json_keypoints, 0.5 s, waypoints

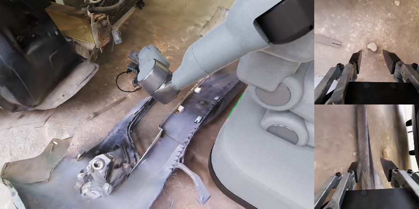R 407 -286 44, 78 34 -52, 57 -5 82, 43. L 561 7 58, 42 -14 -90, 2 -99 16, 45. Camera -46 689 954, 37 -53 -76, -82 -57 0
{"right": {"points": [312.7, -327.1, 105.5, 388.9, -284.0, 17.5, 424.8, -287.4, 69.7]}, "left": {"points": [511.1, 24.5, 165.2, 561.9, -24.6, 62.9, 560.8, 39.6, 52.3]}}

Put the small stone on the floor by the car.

{"right": {"points": [294.0, -325.0, 109.3, 365.3, -280.4, 18.0, 403.6, -283.3, 68.4]}, "left": {"points": [507.5, 24.2, 172.2, 558.3, -25.3, 69.9, 557.1, 39.7, 59.1]}}
